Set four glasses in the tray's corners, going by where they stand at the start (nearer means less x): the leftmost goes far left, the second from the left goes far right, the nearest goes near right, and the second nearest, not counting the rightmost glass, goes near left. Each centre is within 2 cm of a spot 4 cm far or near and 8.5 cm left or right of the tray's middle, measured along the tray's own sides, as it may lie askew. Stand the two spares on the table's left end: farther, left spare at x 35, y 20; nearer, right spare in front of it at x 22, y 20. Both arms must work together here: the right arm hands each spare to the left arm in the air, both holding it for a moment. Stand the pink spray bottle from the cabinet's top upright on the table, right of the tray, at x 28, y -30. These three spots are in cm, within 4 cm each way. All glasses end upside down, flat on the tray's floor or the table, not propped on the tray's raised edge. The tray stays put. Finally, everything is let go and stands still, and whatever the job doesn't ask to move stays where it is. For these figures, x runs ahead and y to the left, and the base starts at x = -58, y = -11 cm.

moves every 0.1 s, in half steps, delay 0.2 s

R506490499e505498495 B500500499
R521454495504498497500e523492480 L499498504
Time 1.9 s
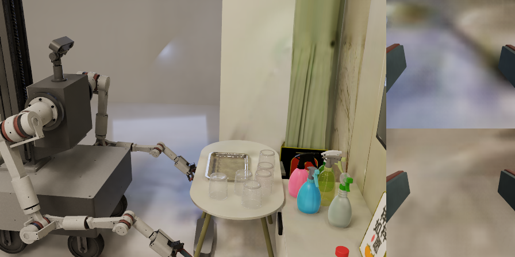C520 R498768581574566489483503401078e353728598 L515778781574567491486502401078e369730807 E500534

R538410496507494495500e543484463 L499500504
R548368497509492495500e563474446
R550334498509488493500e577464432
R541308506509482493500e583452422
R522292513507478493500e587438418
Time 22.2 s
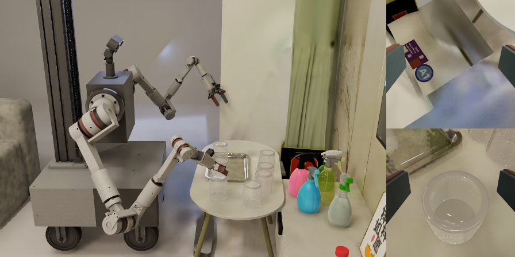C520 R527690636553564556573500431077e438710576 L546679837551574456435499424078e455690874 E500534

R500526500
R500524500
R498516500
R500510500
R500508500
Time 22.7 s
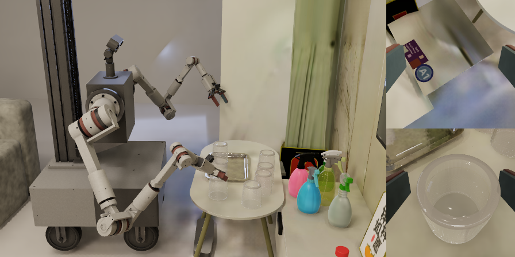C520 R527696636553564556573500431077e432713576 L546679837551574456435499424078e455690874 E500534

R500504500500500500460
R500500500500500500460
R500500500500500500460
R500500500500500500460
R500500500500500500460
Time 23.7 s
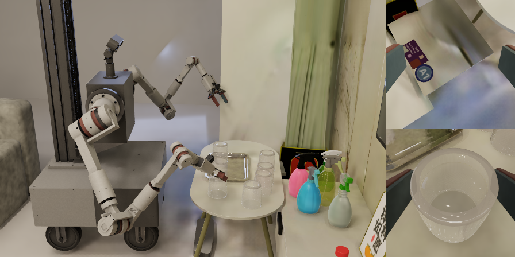C520 R527695636553564556572500431067e434712577 L546679837551574456435499424078e455690874 E500534

R500470500
R500480500
R502492500
hold
hold
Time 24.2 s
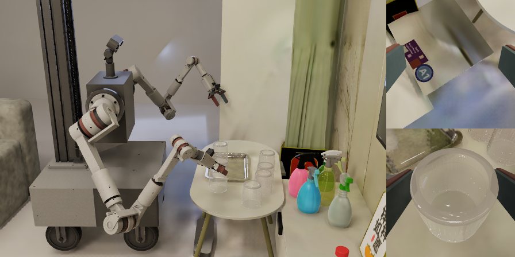C520 R527689636553564556572500431067e440710577 L546679837551574456435499424078e455690874 E500534

hold
R506502526500496500490e516502516
R517506592502482502490e551508555
R522506666504464502490e585508599
R517498704502456500490e598500623
R503490694500460498490e588490617
R496490632498472496490e555488579
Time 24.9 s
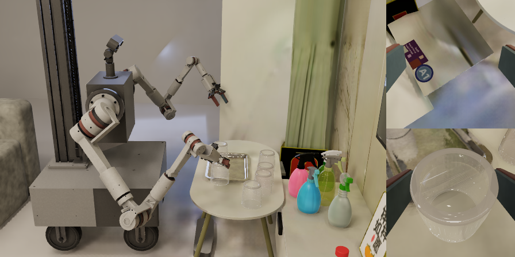C520 R530690659542564564583502445067e450710588 L546679837551574456435499424078e455690874 E500534

R497494552498488498490e522494532
R500498510
hold
hold
hold
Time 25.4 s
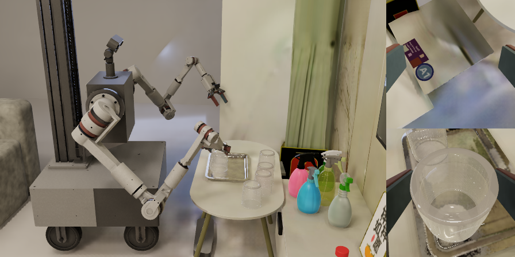C520 R530689683531564570592500460067e462709604 L545679838551574456435499424078e454690874 E500534

hold
R500512500
R498524500
R498528500
R498526500
R498526500
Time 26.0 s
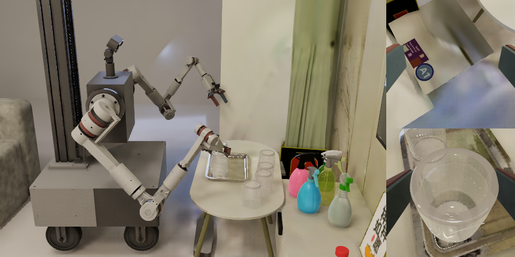C520 R530692683531564570592500460067e460710604 L545679838551574456435499424078e454690874 E500534

R500518498
R500510498
R500508500
R500504500500500500514
R498502500500500500511
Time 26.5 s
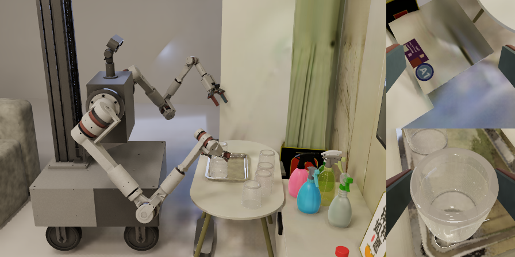C520 R530696683531564570592500460067e457713603 L545679838551574456435499424078e454690874 E500534

R500500500500500500510
hold
hold
hold
hold
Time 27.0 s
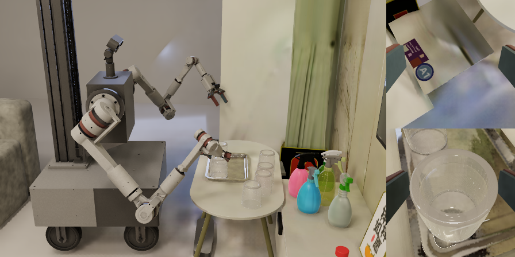C520 R530696683531564570592500460077e457712603 L545679838551574456435499424078e454690874 E500534

R500488500
R500476500
R500472500
R500472500
R502472500
R502472500
R500480500
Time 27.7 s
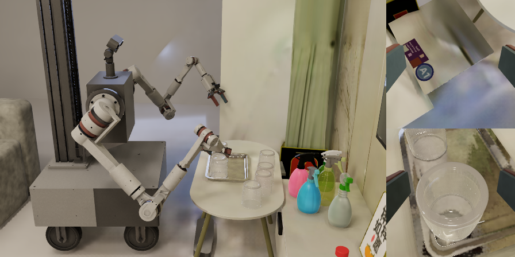C520 R530691683531564570592500460077e460710604 L545679838551574456435499424078e454690874 E500534

R500492500
hold
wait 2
R518498494500504500500e506496504
R564492477498512500500e522486516
R612486457496518498500e540472530
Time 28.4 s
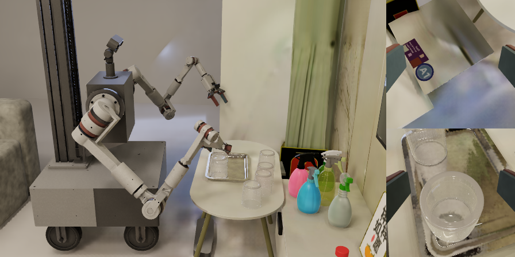C520 R531687683531564570592500460077e464707605 L545679838551574456435499424078e454690874 E500534

R640484445496522500500e552460542
R645490439494524504500e560450547
R634498443490520508500e562442549
R612506453490514510500e556440550
R584512467490510510500e546446544
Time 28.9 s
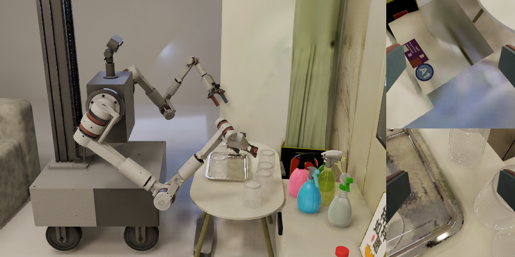C520 R563686668542569559582498443077e475699613 L545679838551574456435499424078e454690874 E500534

R554512484492506510500e534456536
R528506494496502508500e522470522
R510502500e508488508
hold
hold
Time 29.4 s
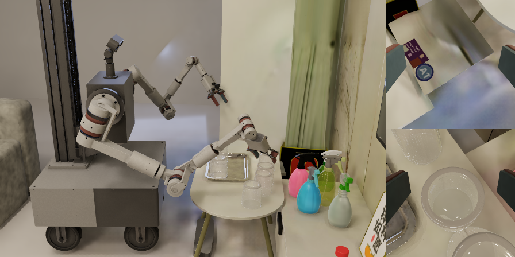C520 R580689662540576551578500437077e485688622 L545679838551574456435499424078e454690874 E500534

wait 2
R498508500
R496514502
R498520500
R498522500
R498524500
R500524500
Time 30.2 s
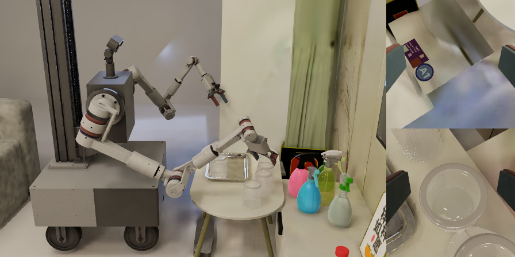C520 R580692662540576551578501437077e484689623 L545679838551574456435499424078e454690874 E500534

R500524500
R500520500
R500512500
R498508500
R500504500500500500460
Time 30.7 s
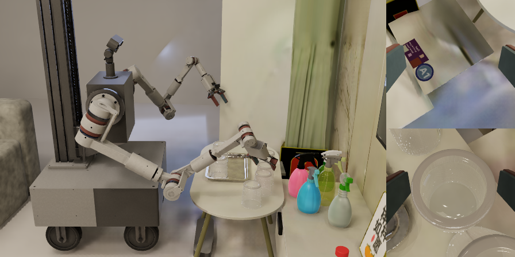C520 R580697662540576551578500437077e482692623 L545679838551574456435499424078e454690874 E500534

R500502500500500500460
R500502500500500498460
R500502500500500500460
R500500500498498500460
R500488500
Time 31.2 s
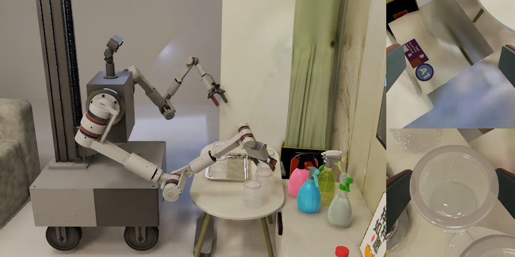C520 R580698662541576551578500437069e481693623 L545679838551574456435499424078e454690874 E500534

R500478500
R500472500
R500470500
R502470500
R502474500
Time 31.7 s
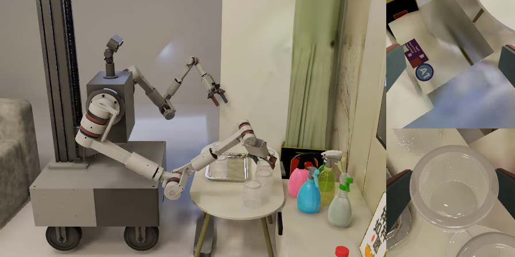C520 R580694662540577550579500438069e483691623 L545679838551574456435499424078e454690874 E500534

R502488500e504494512
Re500498510
hold
hold
hold
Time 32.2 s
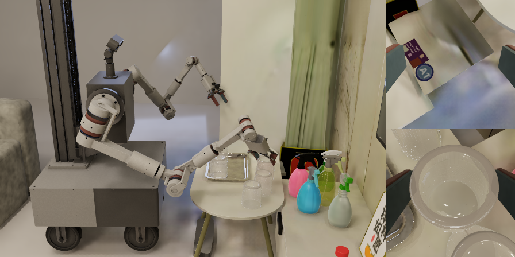C520 R580691661540577550578500438069e484688624 L545679838551574456435499424078e454690874 E500534

R496500502500504500490e498502502
R488502508498510502490e494510506
R478506516494516504490e488516512
R468508524492524504490e484524518
R458506530494530504490e478530520
R450502538496530502490e474532522
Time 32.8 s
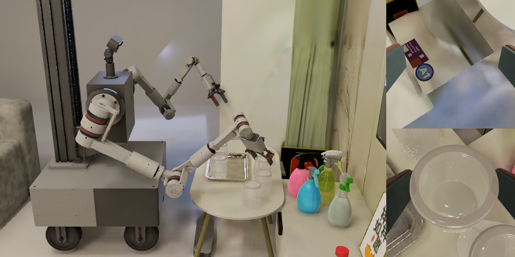C520 R577691663543579543571500430069e482691626 L545679838551574456435499424078e454690874 E500534

R444500542498532498490e472534524
R442496545500530494490e470534522
R442494545502526494490e472530520
R448494538504522494490e476524518
R460494530504516494490e480520514
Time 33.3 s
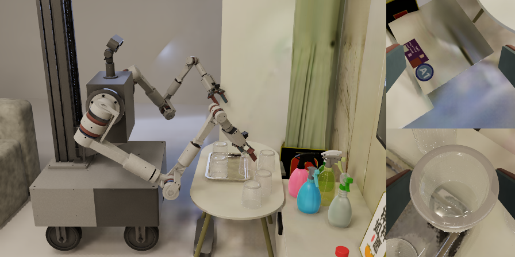C520 R562690674554579528547499412069e476699631 L545679838551574456435499424078e454690874 E500534

R474498518504510498490e488512508
R490498508e496504502
hold
hold
hold
